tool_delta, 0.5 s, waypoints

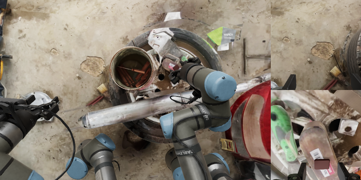R 158 740 60, -19 95 23, -76 0 -65, 54. L -356 587 -62, 7 88 46, 100 -5 -6, 88. Camera 990, -4 100 -6, 100 4 0

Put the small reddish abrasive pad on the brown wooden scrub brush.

R493500478500500500501
